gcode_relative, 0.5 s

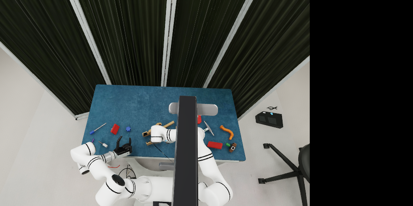R 349 20 121, 21 68 -70, 34 -72 -60, 35, tips -10 74 133, -8 131 139, -15 90 84, -33 89 79, -52 94 76. L 318 259 130, 96 -16 22, 1 -79 -62, 56, tips -7 56 137, -6 131 145, 5 84 86, 23 85 82, 42 91 79. Camera -11 51 1268, 48 1 -88, 4 -100 1

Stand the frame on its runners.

T1 G91 G1 X17.5 Y-13.8 Z2.1 A-0.2 B-0.1 C20.8 S0.0
T2 G91 G1 X0.0 Y0.0 Z0.0 A0.0 B0.0 C0.0 S63.5
